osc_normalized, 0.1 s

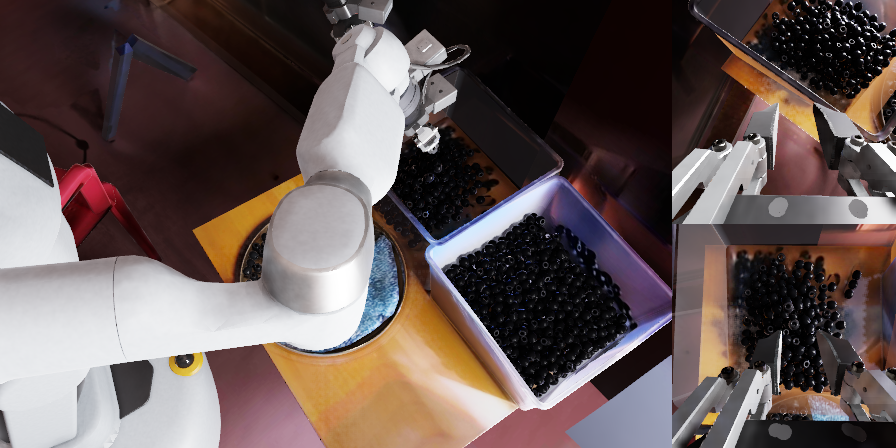R 663 43 185, 45 10 -89, 21 -98 0, 31. L 637 216 218, 34 -31 -89, -68 -73 0, 31. Camera 273 -500 1018, 19 47 -86, 93 -37 0

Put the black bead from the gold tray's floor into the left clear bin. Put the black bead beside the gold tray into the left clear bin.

[0.008, -0.009, 0.023, -0.005, -0.005, -0.001, 0.37, 0.000, 0.000, 0.000, 0.000, 0.000, 0.000, 0.36]
